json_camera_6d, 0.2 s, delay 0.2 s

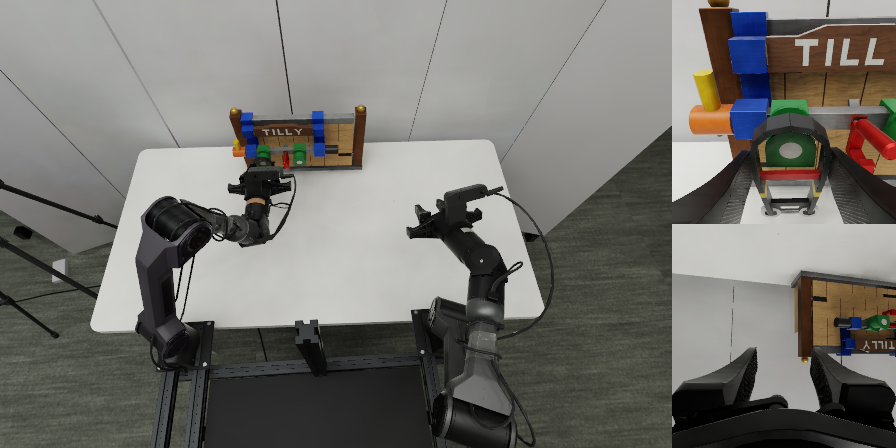R 213 -38 810, -24 -50 83, -96 25 -12, 46. L -202 -153 977, -4 -79 61, 100 -4 1, 51. Camera 936, 0 -47 -88
{"right": {"position": [0.213, -0.038, 0.810], "rotation": [0.143, 0.828, 0.542, -0.961, 0.247, -0.122], "gripper": 0.046}, "left": {"position": [-0.202, -0.153, 0.977], "rotation": [-0.015, -0.614, -0.789, 0.999, -0.037, 0.010], "gripper": 0.051}}

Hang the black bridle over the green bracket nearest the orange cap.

{"right": {"position": [0.213, -0.038, 0.810], "rotation": [0.143, 0.829, 0.541, -0.961, 0.247, -0.123], "gripper": 0.046}, "left": {"position": [-0.202, -0.162, 0.984], "rotation": [-0.008, -0.623, -0.782, 0.999, -0.030, 0.014], "gripper": 0.010}}
